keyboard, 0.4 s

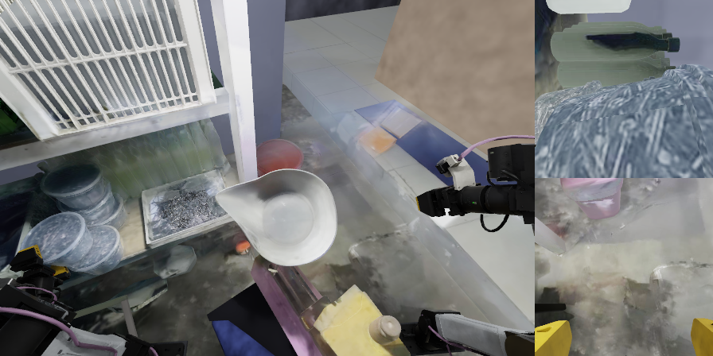R 415 495 344, -21 79 58, 96 5 29, 66. L -675 687 275, -42 3 91, -1 -100 3, 93. Camera 836, -1 77 64, 100 1 0

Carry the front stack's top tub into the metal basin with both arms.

R> x1 L> a1 r1 s1 x41
